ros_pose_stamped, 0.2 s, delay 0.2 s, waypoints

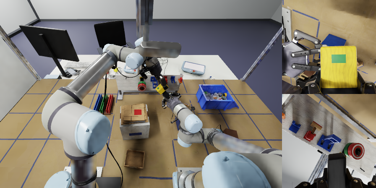R 488 -178 314, 91 24 -34, -38 79 -47, 30. L 509 -154 377, -20 -45 -87, 91 25 -34, 53. Camera -70 -12 926, 68 1 -73, 0 -100 0
right_pose: {position: {x: 0.4881, y: -0.1785, z: 0.3139}, orientation: {x: -0.313, y: 0.756, z: -0.077, w: 0.570}}
right_gripper: {position: 0.0298}
left_pose: {position: {x: 0.5088, y: -0.1543, z: 0.3774}, orientation: {x: 0.561, y: 0.787, z: -0.251, w: 0.051}}
left_gripper: {position: 0.0529}

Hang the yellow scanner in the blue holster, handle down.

right_pose: {position: {x: 0.4882, y: -0.1785, z: 0.3137}, orientation: {x: -0.312, y: 0.758, z: -0.077, w: 0.568}}
right_gripper: {position: 0.0046}
left_pose: {position: {x: 0.5088, y: -0.1538, z: 0.3779}, orientation: {x: 0.561, y: 0.787, z: -0.251, w: 0.051}}
left_gripper: {position: 0.0129}
